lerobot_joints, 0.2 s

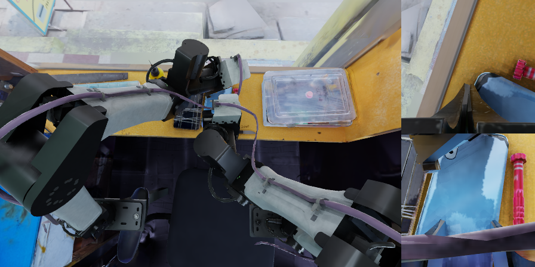R joints 52 94 23 39 44 23, 286 -53 28, 92 6 -39, 7 -100 2, 41. L joints -34 117 60 25 22 35, 402 -70 27, 45 -74 -49, -89 -32 -33, 0. Camera 115 -21 570, 21 3 -98, 4 -100 -3
{"right_j1.pos": 52.4, "right_j2.pos": 94.2, "right_j3.pos": 22.5, "right_j4.pos": 39.0, "right_j5.pos": 43.8, "right_j6.pos": 22.9, "right_grip.pos": 47, "left_j1.pos": -33.6, "left_j2.pos": 117.2, "left_j3.pos": 60.0, "left_j4.pos": 25.3, "left_j5.pos": 21.9, "left_j6.pos": 34.9, "left_grip.pos": 0}

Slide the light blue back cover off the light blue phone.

{"right_j1.pos": 52.0, "right_j2.pos": 93.8, "right_j3.pos": 22.5, "right_j4.pos": 39.4, "right_j5.pos": 42.3, "right_j6.pos": 22.4, "right_grip.pos": 47, "left_j1.pos": -33.7, "left_j2.pos": 116.8, "left_j3.pos": 59.9, "left_j4.pos": 24.2, "left_j5.pos": 22.9, "left_j6.pos": 35.0, "left_grip.pos": 0}
